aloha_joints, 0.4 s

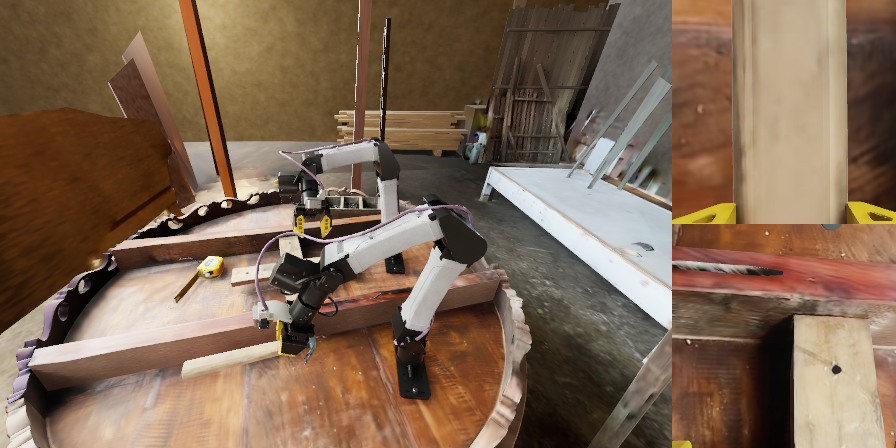R joints 15 99 90 -78 -51 -97, 279 -21 222, -16 76 -63, 93 32 15, 59. L joints 7 74 47 -32 -8 -12, 307 284 107, 48 20 -86, 36 -93 -2, 31. Camera 149 713 663, 7 -87 -48, -100 -8 0
[0.115, 1.292, 0.814, -0.566, -0.146, -0.208, 0.33, 0.253, 1.730, 1.576, -1.368, -0.890, -1.698, 0.63]

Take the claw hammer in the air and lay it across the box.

[0.058, 1.181, 0.854, -0.634, -0.025, 0.105, 0.00, 0.253, 1.730, 1.576, -1.368, -0.890, -1.698, 0.64]
